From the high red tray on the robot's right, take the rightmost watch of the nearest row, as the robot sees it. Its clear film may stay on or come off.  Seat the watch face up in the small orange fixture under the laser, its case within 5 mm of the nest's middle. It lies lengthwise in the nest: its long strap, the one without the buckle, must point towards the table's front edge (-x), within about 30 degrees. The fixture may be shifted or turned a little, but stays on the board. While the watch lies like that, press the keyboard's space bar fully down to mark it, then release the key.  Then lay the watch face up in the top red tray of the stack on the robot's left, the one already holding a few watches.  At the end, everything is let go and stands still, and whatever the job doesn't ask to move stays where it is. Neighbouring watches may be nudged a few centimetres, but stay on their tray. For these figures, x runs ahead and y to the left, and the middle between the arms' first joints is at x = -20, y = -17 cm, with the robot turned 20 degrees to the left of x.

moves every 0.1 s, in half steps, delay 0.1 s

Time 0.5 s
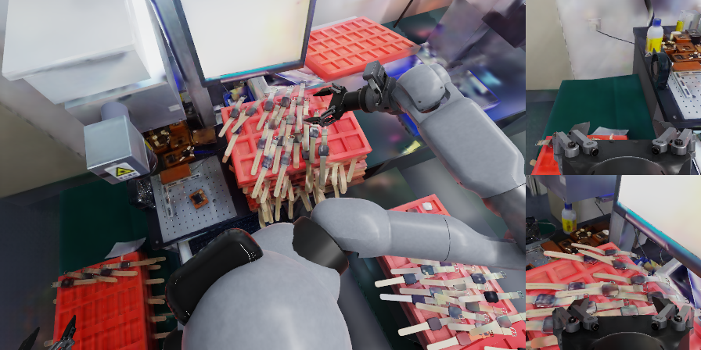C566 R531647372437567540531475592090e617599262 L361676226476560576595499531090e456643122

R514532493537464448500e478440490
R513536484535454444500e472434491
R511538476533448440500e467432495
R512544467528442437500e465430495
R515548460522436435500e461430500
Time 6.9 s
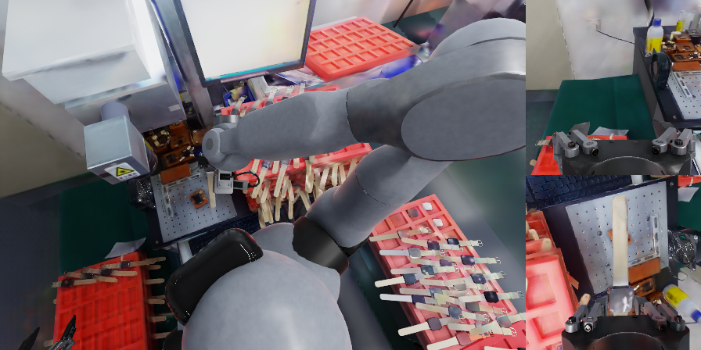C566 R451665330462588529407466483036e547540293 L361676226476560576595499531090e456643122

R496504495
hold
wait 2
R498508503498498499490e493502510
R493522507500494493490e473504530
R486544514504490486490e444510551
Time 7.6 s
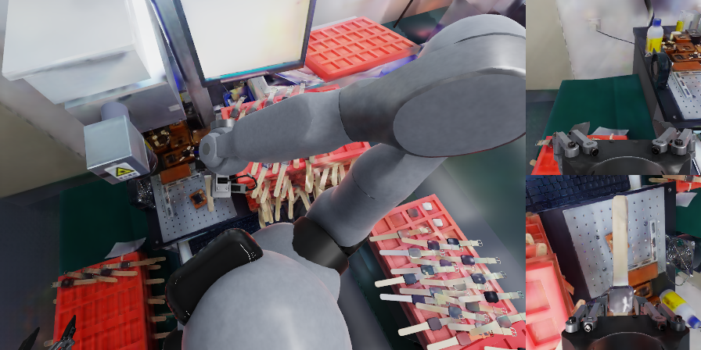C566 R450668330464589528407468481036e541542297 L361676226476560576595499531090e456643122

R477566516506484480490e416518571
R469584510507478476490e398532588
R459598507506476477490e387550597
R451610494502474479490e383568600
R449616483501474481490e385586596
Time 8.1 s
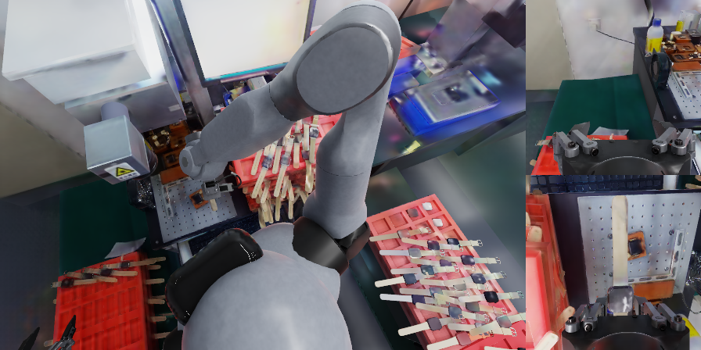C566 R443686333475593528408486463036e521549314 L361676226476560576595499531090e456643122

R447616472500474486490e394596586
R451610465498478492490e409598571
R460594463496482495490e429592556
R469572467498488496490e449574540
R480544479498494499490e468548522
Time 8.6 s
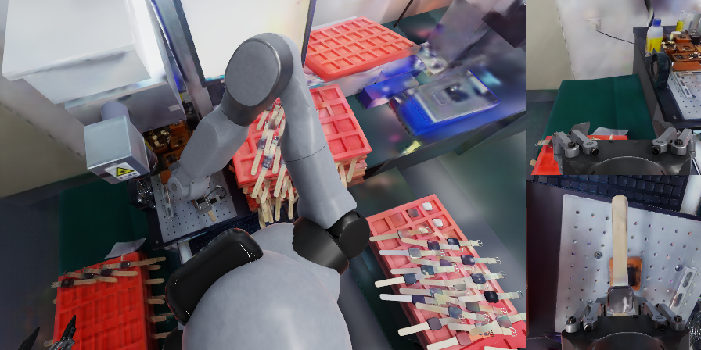C566 R431713326478595524417495445037e499570332 L361676226476560576595499531090e456643122

R491518489e487520508
R497502501
hold
hold
hold
R496512502 L500500500500500500460
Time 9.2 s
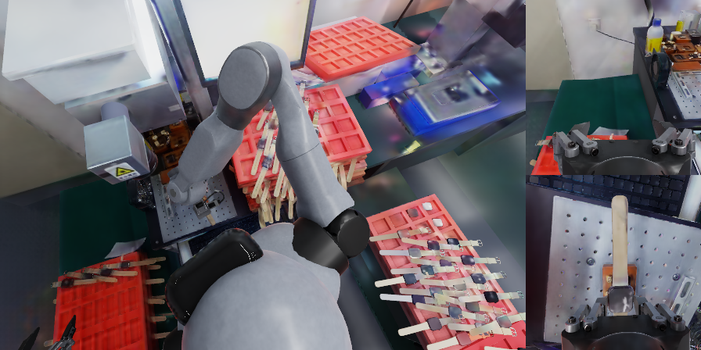C566 R430717324478595523418495443037e495577336 L361676226476560576595499531090e456642121

R493522503 L500500500500500500460
R493530503e495550533 L500500500500500500460e501458491
R492530504e501560542 L500500500500500500460e501444491
R494532501498504499490 L501504496497500501460
R492528502 L500498500500500500466
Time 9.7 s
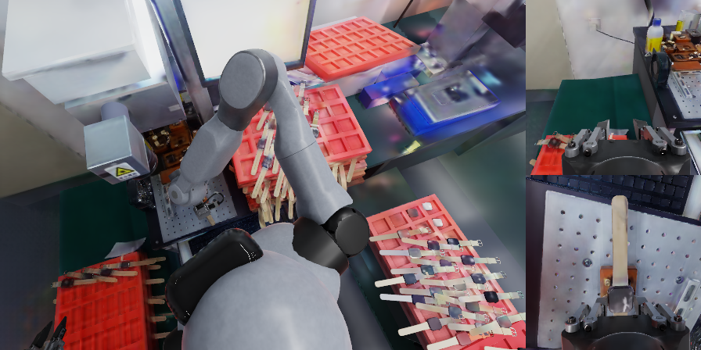C566 R428722324478595523418495443037e494584340 L361676226476560576595499531027e456637120

R494516501e505542528 L501498503500500500482e499450494
R498516503e514548533 Le497438493
R496520499 L501504498
R497514501
R499504502e503512507 Le498474499
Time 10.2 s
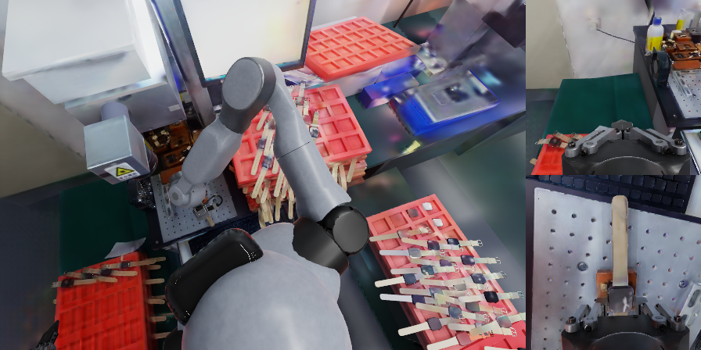C566 R427727324479595523417495444037e494592345 L361676226476561576595499531000e456631120

R500500500500500500516e503510507 Le498474499
R502500501500502500516
R501500503500500500512
hold
hold
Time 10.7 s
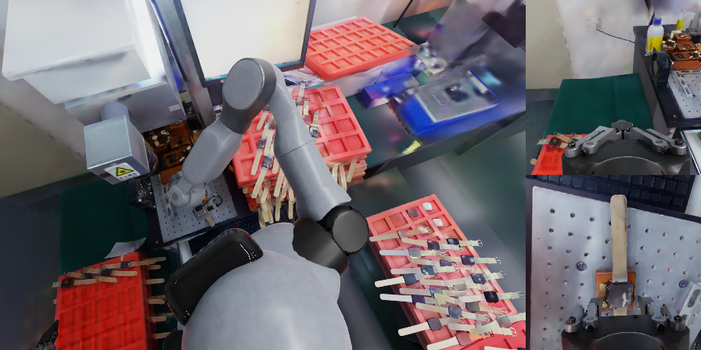C566 R426727324478595523417495444050e494593346 L361676226476561576595499531000e455629120

hold
hold
R503492499
R503484499
R501478498
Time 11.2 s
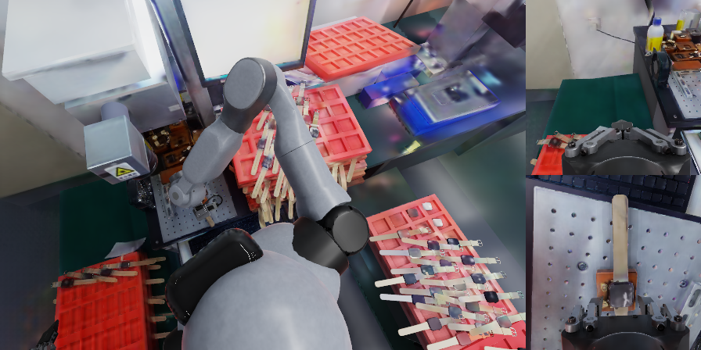C566 R427727325479595523417495444051e495593346 L361676226476560576595499531000e455628120

R499478497e520514516 Le498468499
R499480497e523520520 Le498464499
R500488493 L502504497
R500488493
R502488497
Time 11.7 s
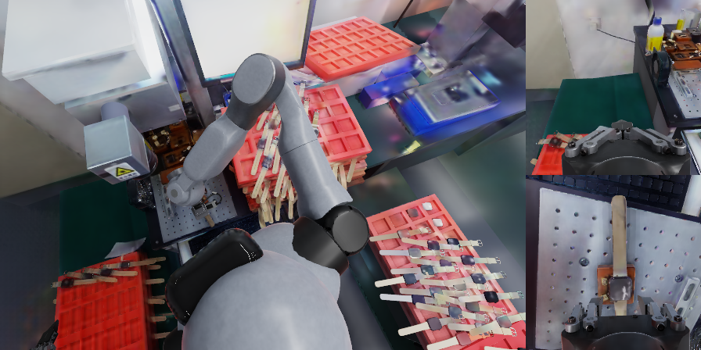C566 R427723324479595523417495444051e499594349 L361676226476561576595499531000e455625119

R501486498e514512512
R503488499e517516514
R503492495
R501490496 Le500486500
R501488498 Le500488500
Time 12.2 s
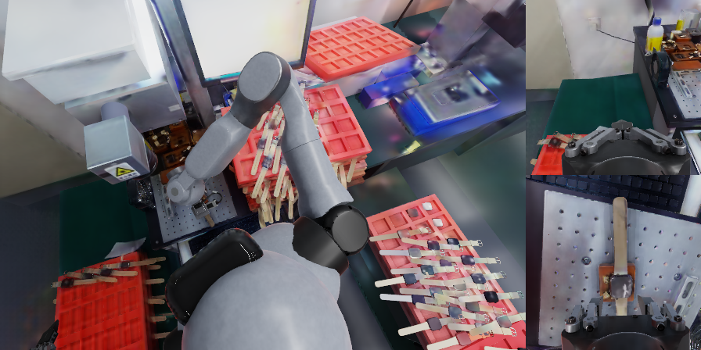C566 R428720324479595523417495444051e502596350 L361675226476560576595499531000e455624119

R501486498
R503488499e513508509
R501488498500498500500e515512510
R503490495
R503490495
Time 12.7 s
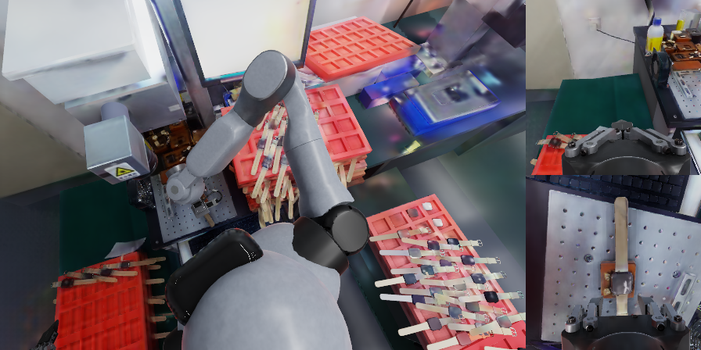C566 R428717324478595523418495444051e504596351 L361676226476560576595499531000e455623119

R501492498
R498494499
hold
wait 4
R502496501e501492498
R509486508e507476493
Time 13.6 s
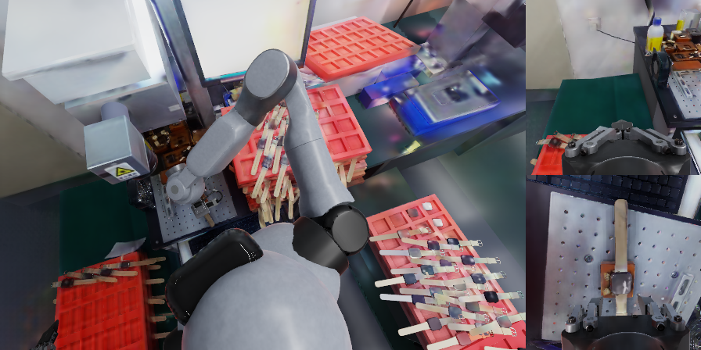C566 R429716324479595523418495444051e506593351 L361676226476560576595499531000e455623120

R515470517503500499500e514452486
R525454527506502499500e524432475
R532440531506504499500e533414465
R542430535506506499500e546402454
R548422537504510501500e558394442
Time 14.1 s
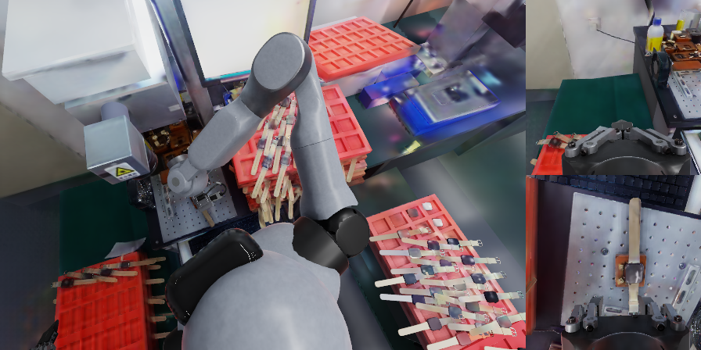C566 R435706329480595525416497445051e511580345 L361676226476560576595499531000e455623120

R552416535502514504500e568394430
R554410531503516507500e581398419
R555410525502520508500e587406409
R554412517498522513500e592418403
R548414511498522518500e597432399
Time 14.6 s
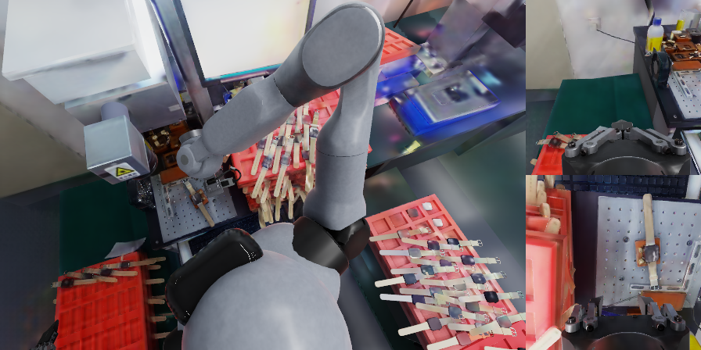C566 R448684335480594528410493458051e529555326 L361676226476560576595499531000e455623120

R543418505497522519500e597448399
R536426497496520521500e592464403
R526434493496520521500e583478411
R520442492496518521500e574488422
R513452492497512519500e562496436
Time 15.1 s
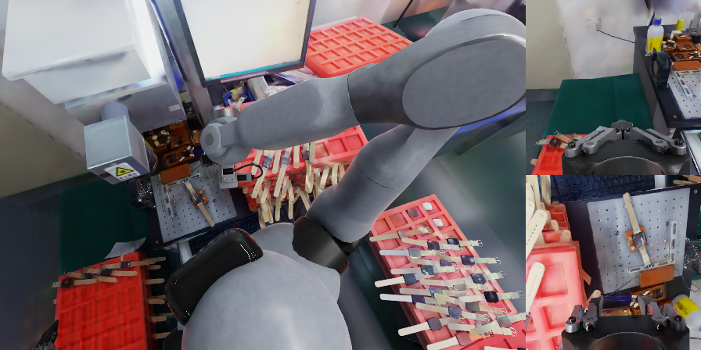C566 R457664333467590528406473478051e552544301 L361676226476560576595499531000e455623120

R510466492497510515500e547500452
R505480496498506511500e526500472
R500492500e512500489
hold
hold
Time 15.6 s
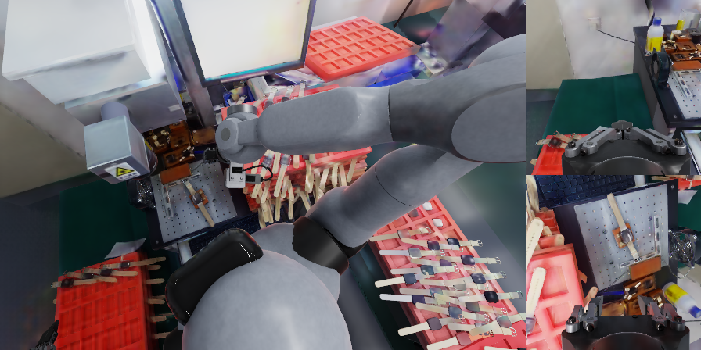C566 R459659332462588528408466482051e560543293 L361676226476560576595499531000e454623120

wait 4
L501504506e493502500
L506516523500506500500e476502501
L514534548498514496500e450502503
L524552569495520497500e426504506
L533564584494524498500e407504513
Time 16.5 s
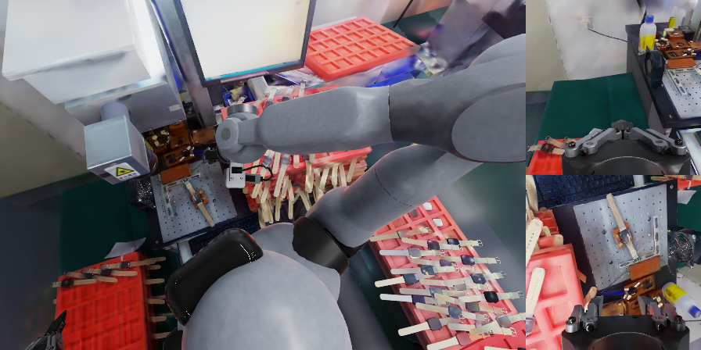C566 R459659332462588528408465482051e560543293 L363681235483562577597499523000e444623121

L551576599492530497500e392504521
L571584610491536496500e377504533
L590590613491542496500e367504548
L608594608491544499500e364504563
L623596600490546501500e364502577
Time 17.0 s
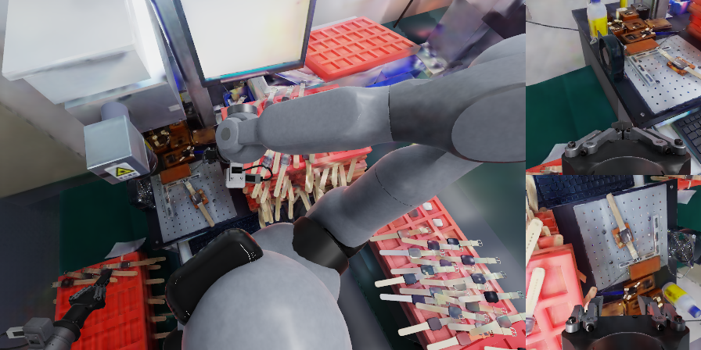C566 R459659332462588528408465482051e560543293 L381702263507568573600499490000e415624132

L642596586488548499500e367502594
L652594568489550502500e374502608
L656590547489550502500e388502617
L657584528489550502500e401504626
L649576511492548504500e415500631
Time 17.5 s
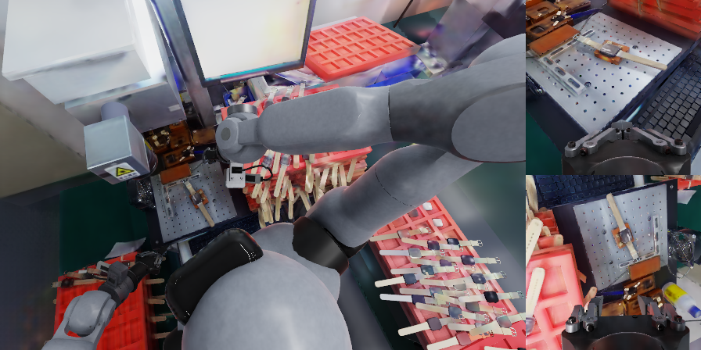C566 R459659332462588528408465482051e560543293 L414723279532574560588500453000e387624155

L636568490494546506500e430494629
L625560475493544503500e448498621
L605552469493538503500e461498611
L584542467495532504500e473498598
L567534465495528504500e483498580
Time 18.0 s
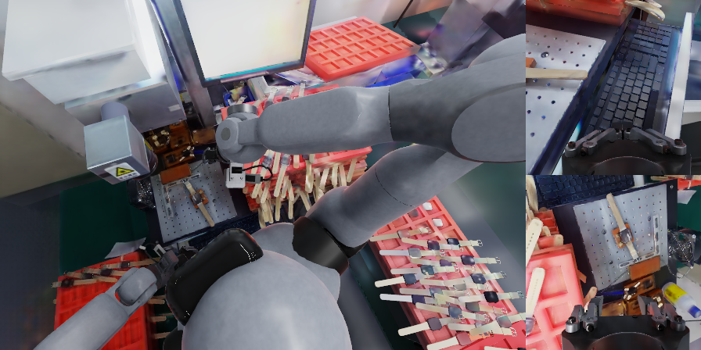C566 R459659332462588528408465482051e560543293 L446738277548578541564501423000e371624185

L548524472496520502500e490498558
L527514482499510502500e494498534
L509506489e498498513
L501502496
hold
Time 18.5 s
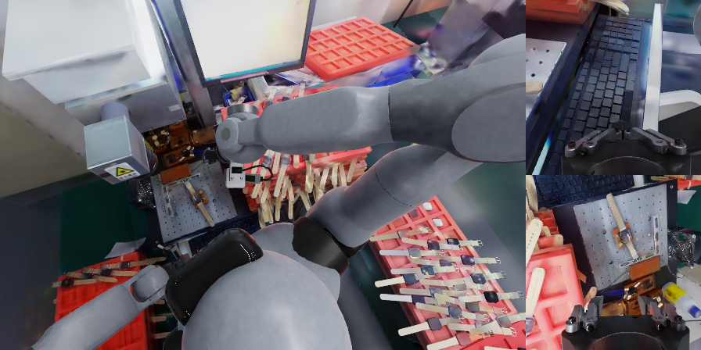C566 R459659332462588528408465482051e560543293 L454742273551579534555500416000e369624197

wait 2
L500512500
L503522499
L502526497
L501524498500502500500
L500522500e497504529
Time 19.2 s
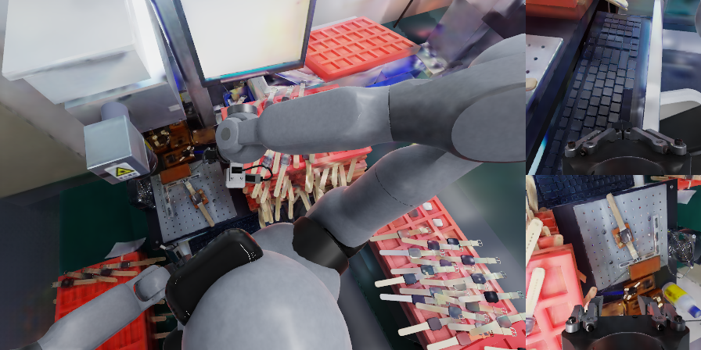C566 R459659332462588528408465482051e560543293 L455746272552579533554500416000e369626200

L500522500e499502531
L498520499
L498516499
L499516497
L501514498
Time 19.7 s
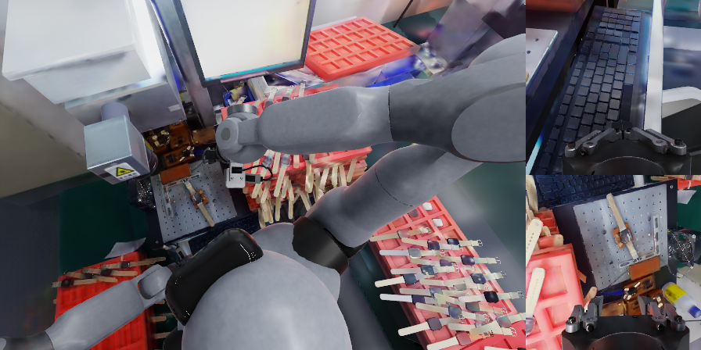C566 R459659332462588528408465482051e560543293 L456750273552579533553501415000e368627204

L500514500e499496526
L499510502e500492529
L493508496
L492508494
L492510494
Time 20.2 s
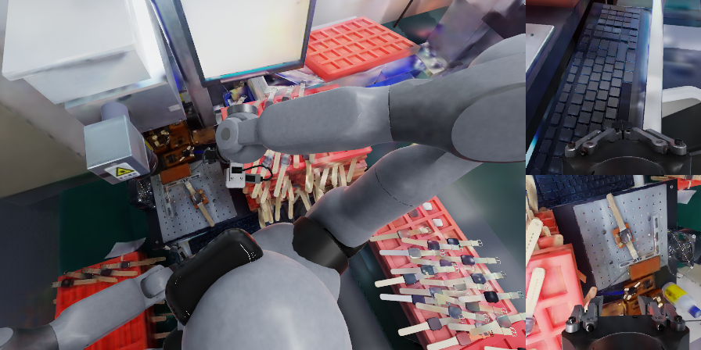C566 R459659332462588528408465482051e560543293 L456752272552579533553500415000e368626208

L492510494
L493510493e499494512
L492510494e500492514
L492510494
L492510494
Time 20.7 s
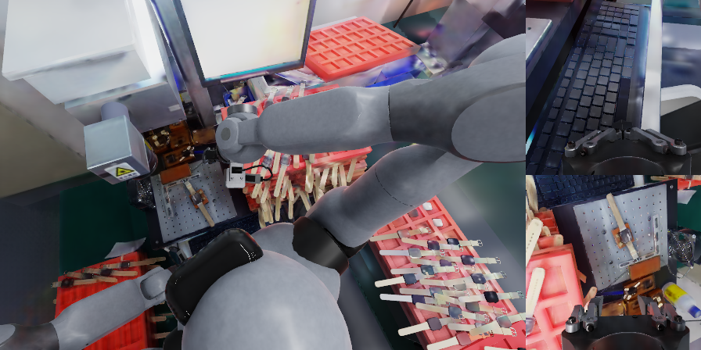C566 R459659332462588528408465482051e560543293 L455754271552579533553500415000e368626210

L493508496
L493506496
L495506497
L495506497e500498507
L495506497
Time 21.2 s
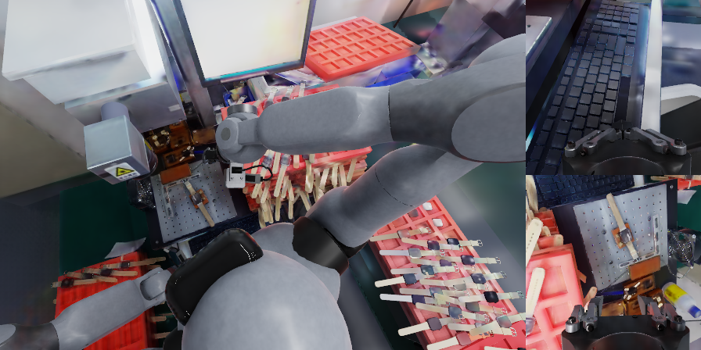C566 R459659332462588528408465482051e560543293 L455754271552578534553501415000e368626210

L495506497
L495506497
L495506497
L495506497
L495506497
L495506497
L495506497
L495506497
L495506497
L495494497497500501500
L495482497
L496472499
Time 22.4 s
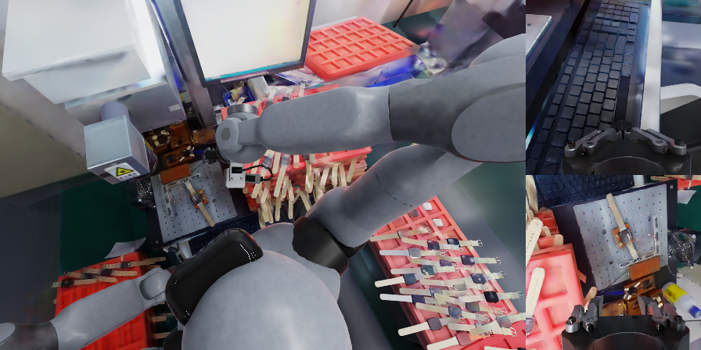C566 R459659332462588528408465482051e560543293 L454753271552579533553500415000e368624210

L498470499
L501470498497500501500
L501470498497500501540
L500468500500500500540
L498470499500500500539
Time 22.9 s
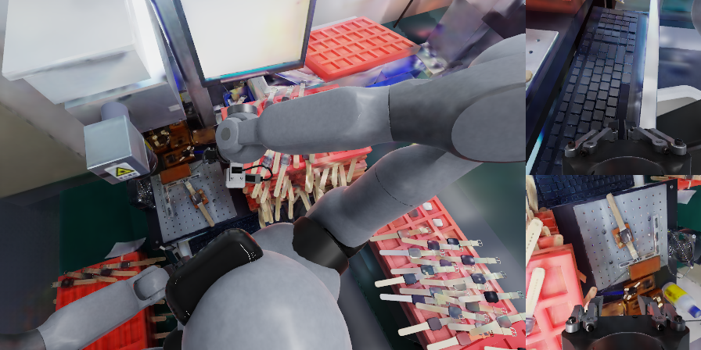C566 R459659332462588528408465482051e560543293 L454745271552579532553500415028e369619206

L500470500500500500519
L500470500500500500507
L501478498
L499478497
L499474497
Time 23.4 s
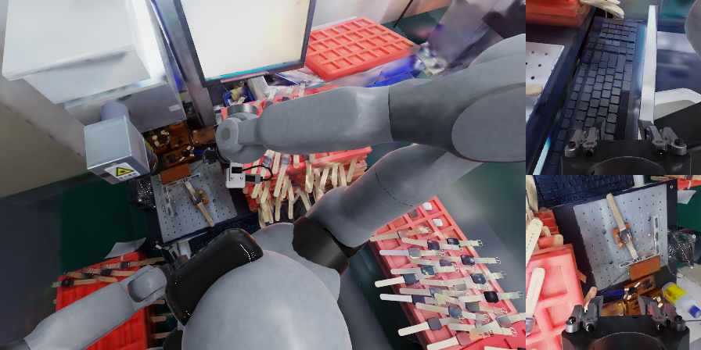C566 R459659332462588528408465482051e560543293 L454739271552579532553500415047e369614202

L500470500
L500470500
L500470500
L500478500
L500490500
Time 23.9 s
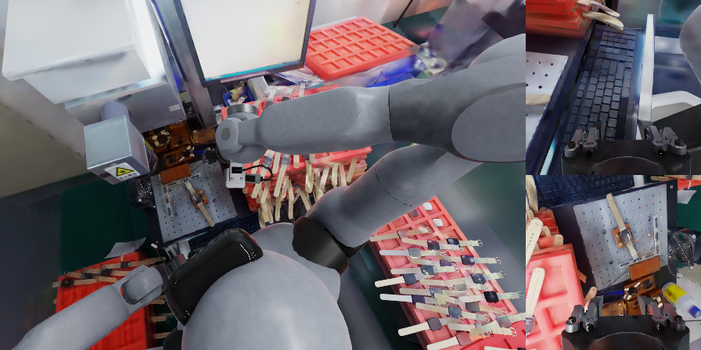C566 R459659332462588528408465482051e560543293 L454732271552579532553500415047e370611198

hold
hold
hold
L501498503e500500500
L505492518504494498500e499498509
L510480543509490494500e498496521
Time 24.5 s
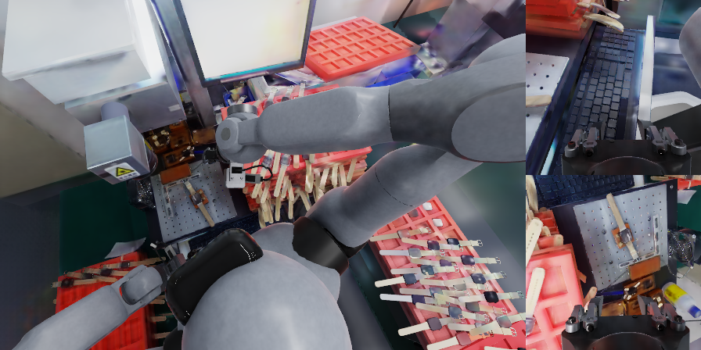C566 R459659332462588528408465482051e560543293 L454731272552579534555500416047e370610199

L515472560510486492500e498494532
L512464583514482490500e498494542
L512456597515478488500e500492550
L505452607515472488500e501492556
L503446615516466487500e504490563
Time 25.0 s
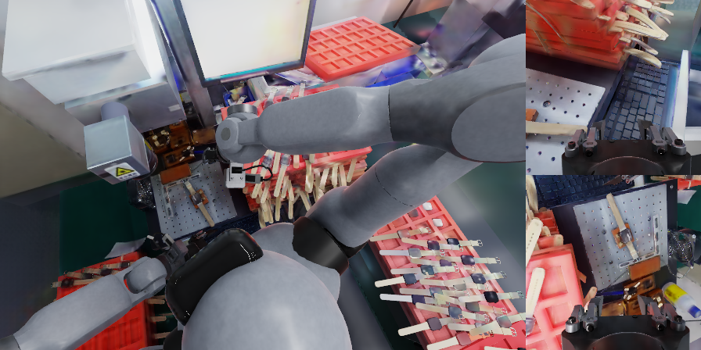C566 R459659332462588528408465482051e560543293 L457722291551570550568502427047e370608207

L496446618514462486500e507490569
L489450618513460484500e509492573
L479454614512454486500e512494575
L470462603506450487500e516494576
L465472588502450489500e521494577
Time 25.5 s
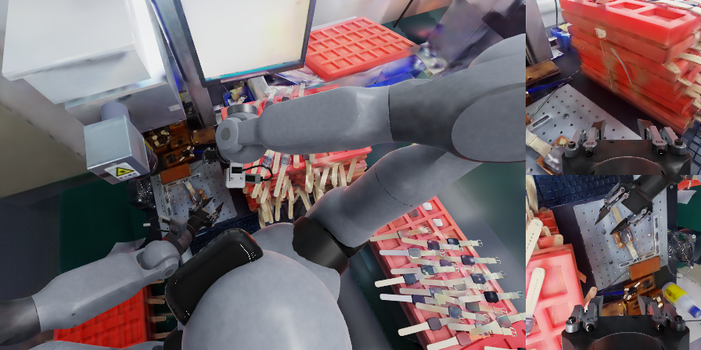C566 R459659332462588528408465482051e560543293 L451709322531557576594496465047e373606227

L458482573498448492500e525494577
L458496551494448491500e528496577
L459506533492450494500e530498573
L459516511488450497500e531500569
L466520494485452497500e533500563
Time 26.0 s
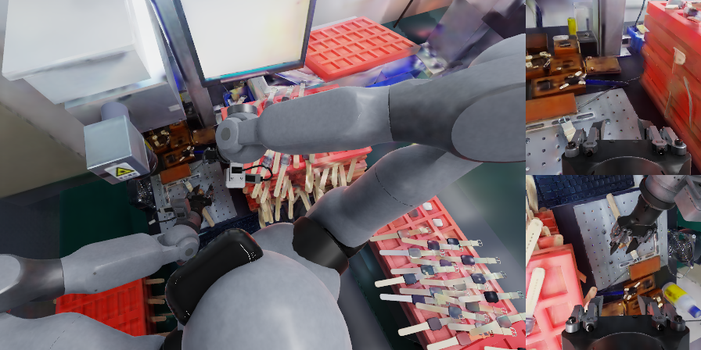C566 R459659332462588528408465482051e560543293 L438709333494562578598490515047e380604245

L472524477484456499500e533500558
L479524467483460501500e532502553
L486524459480466501500e530502544
L492518458483472501500e526502537
L496512463487476501500e522502529
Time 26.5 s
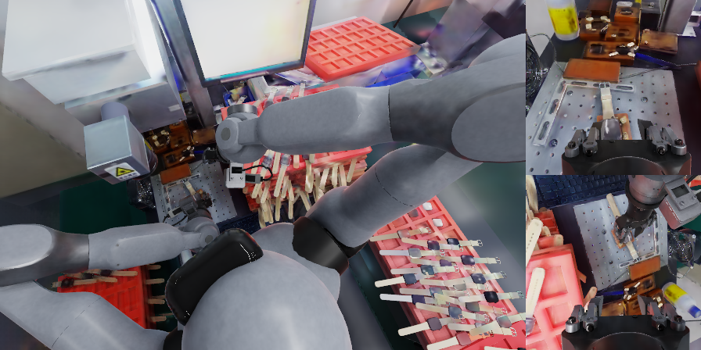C566 R459659332462588528408465482051e560543293 L431715323470573561588496548047e387604257

L498508470490484501500e516502523
L503504485494492501500e510502514
Le504502508
L505500503
hold
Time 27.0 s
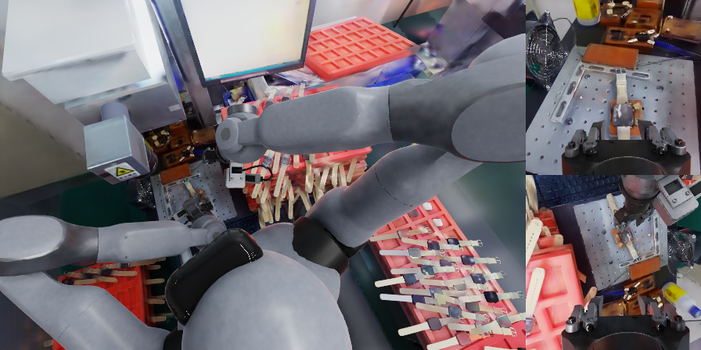C566 R459659332462588528408465482051e560543293 L431717318463577552582500557047e389605261

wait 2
L496508509
L493518514
L491524518e484542492
L490526515e481550489
L490526515
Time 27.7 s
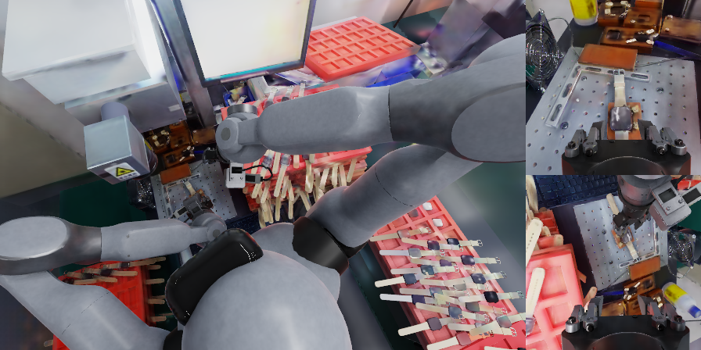C566 R459659332462588528408465482051e560543293 L429721321463577553582500557047e388610261

L491522518
L491522518
L490524515e488540489
L493518510e486538486
L495518504
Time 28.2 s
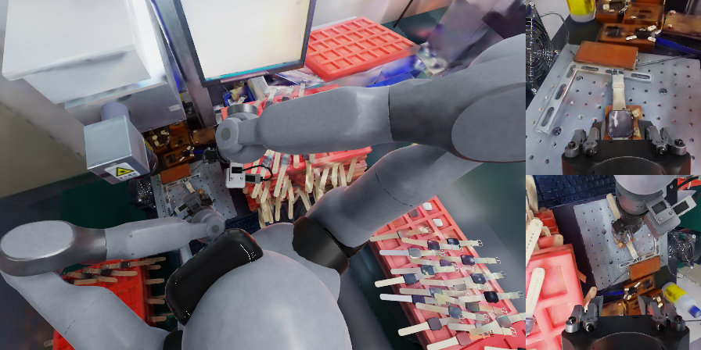C566 R459659332462588528408465482051e560543293 L428726325463577553582500557047e386616260

L498516506
L499512502501500498475
L498506499500500500475e494512494
L498502499500500500483
L501502498500500500487
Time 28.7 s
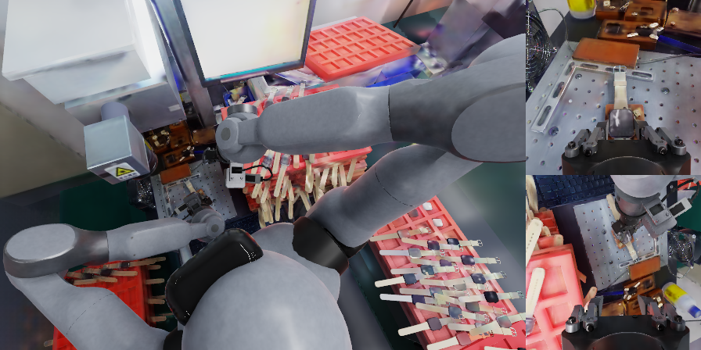C566 R459659332462588528408465482051e560543293 L427728326463576553582500557036e385620259

L499502497500500500487
L499502497500500500487
L499490497
L499478497
L499476502
L501472506
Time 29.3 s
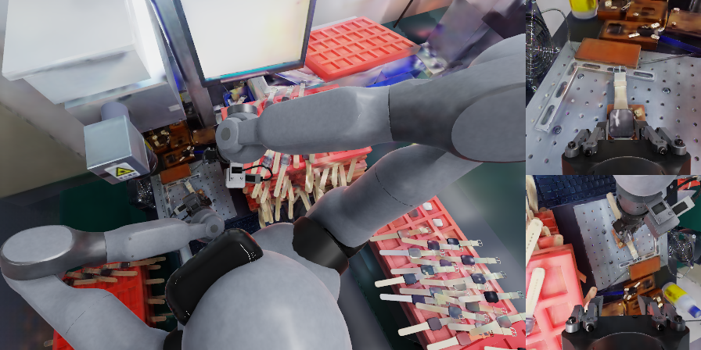C566 R459659332462588528408465482051e560543293 L427727325463577553582500557036e385619258

L501470503
L502464504
L501464503
L501464503
L499476504
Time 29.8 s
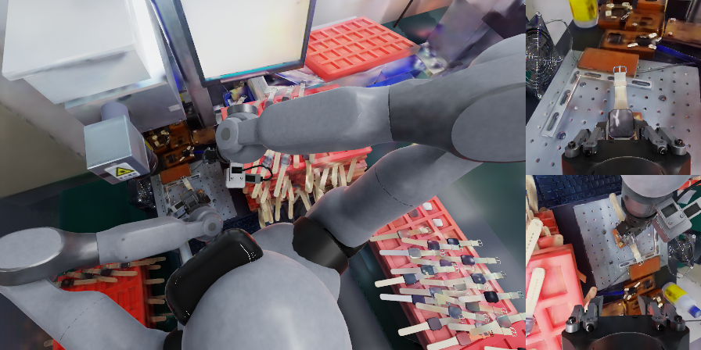C566 R459659332462588528408465482051e560543293 L427720325463577553582500557036e384616256

L499488504
L501494503
L501494503
L501494503
L502496501
hold
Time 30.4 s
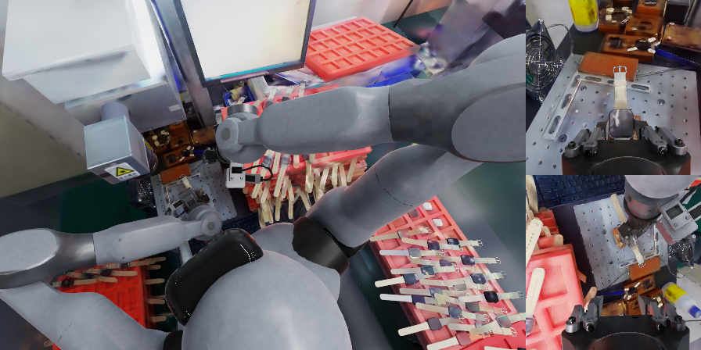C566 R459659332462588528408465482051e560543293 L427718325463577553582500557036e383612254

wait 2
L480490501503500502490e493486488
L433462499509502511490e483452457
L378430488515504520490e472414416
L353402471519504522490e470390379
L356388452522504522490e479386351
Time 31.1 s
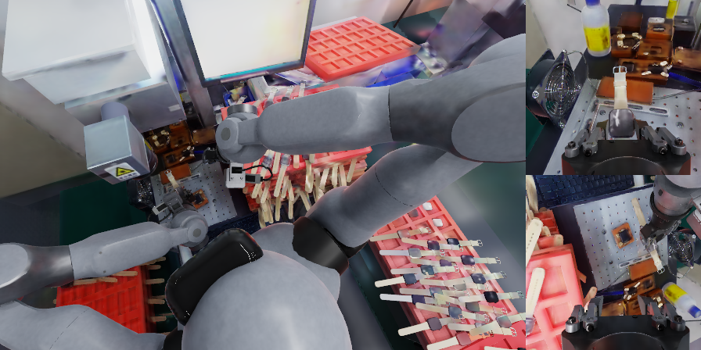C566 R459659332462588528408465482051e560543293 L407704324457566562584502555036e380601240

L385386442523504516490e493400339
L422402436521504509490e503426345
L456422447517504504490e509452371
L480456465509502501490e508476419
L494484484e504492469
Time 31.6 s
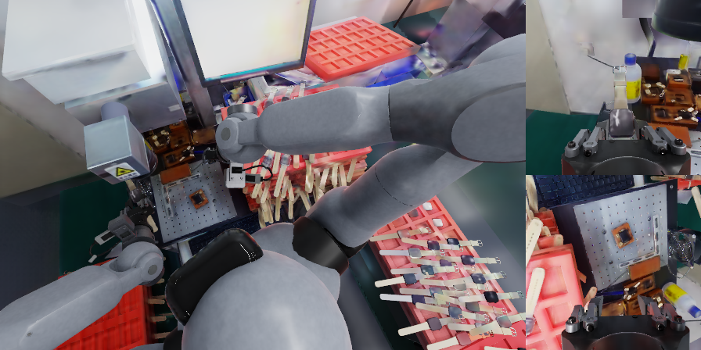C566 R459659332462588528408465482051e560543293 L389682313455551574586500552036e378583210

L499500494
hold
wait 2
L480516494501494496490e493514493
L428554474501474484490e477546473
L358612431497448472490e465586448
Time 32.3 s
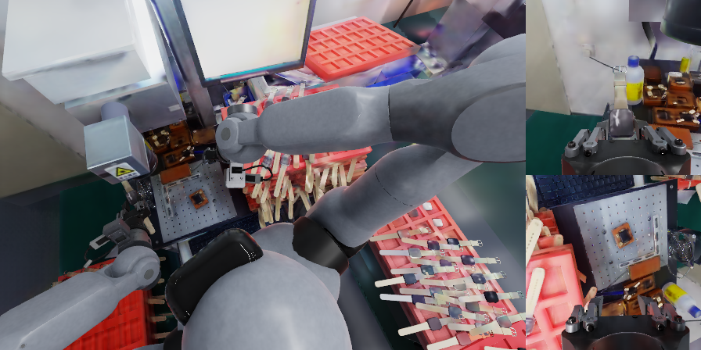C566 R459659332462588528408465482051e560543293 L386683311454551573584497555036e378586204

L307672371495426465490e465616419
L286718292490412464490e477630393
L371644348490444479490e493578431
L385648298485442483490e507568425
L380680208483424482490e521580396
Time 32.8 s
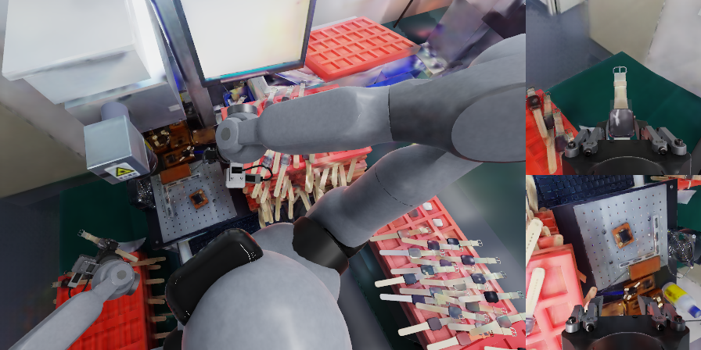C566 R459659332462588528408465482051e560543293 L347722276437568538538485591036e373609185

L415640260482442488490e520558424
L453606271481454492490e525540435
L462592255483450496490e532534430
L479568305485464497490e523522451
L494530405491484499490e513508477
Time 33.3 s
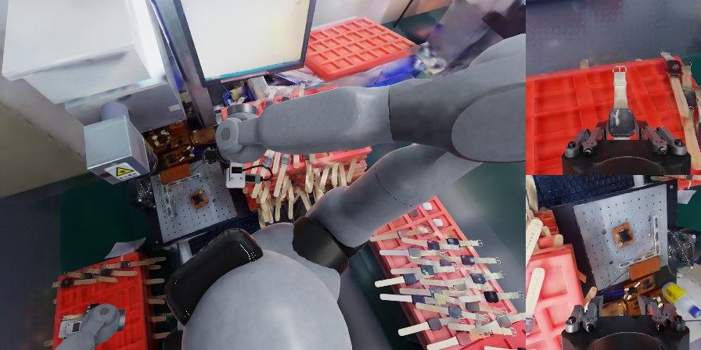C566 R459659332462588528408465482051e560543293 L331753213436577494489498599036e379621166

L493508467497492501490e506504492
L497506476
hold
hold
hold
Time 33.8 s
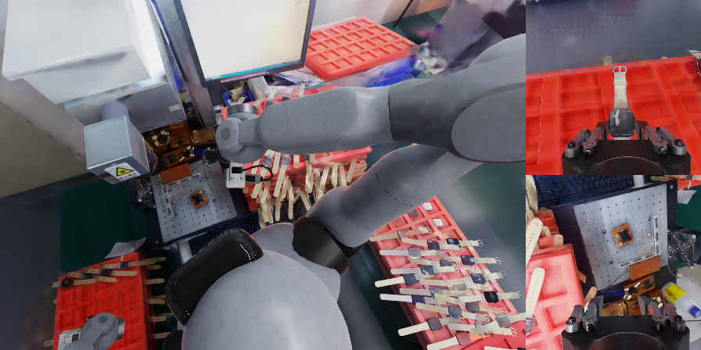C566 R459659332462588528408465482051e560543293 L330755206437577489484500599036e379623165

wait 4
L500512500
L500524500
L500528500500502500490
L499530497
L499530497
L498518499
